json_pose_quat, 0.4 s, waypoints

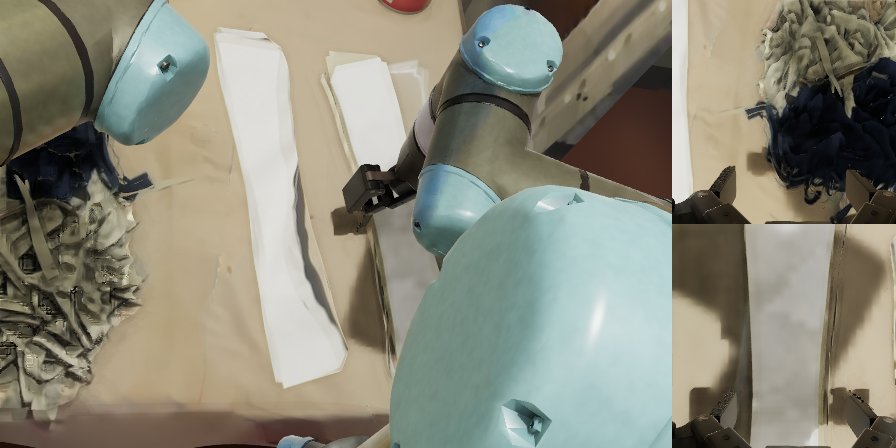R 379 -309 21, -1 0 -100, -10 99 0, 88. L 460 22 168, 0 0 -100, -10 99 0, 87. Camera 3 2 858, 39 -25 -89, -10 -97 23
{"right": {"position": [0.379, -0.309, 0.021], "rotation": [0.003, 0.051, -0.999, 0.002], "gripper": 0.088}, "left": {"position": [0.460, 0.022, 0.168], "rotation": [0.001, 0.052, -0.999, -0.002], "gripper": 0.087}}

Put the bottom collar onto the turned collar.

{"right": {"position": [0.378, -0.309, -0.002]}, "left": {"position": [0.460, 0.023, 0.168], "rotation": [0.001, 0.052, -0.999, -0.003], "gripper": 0.088}}
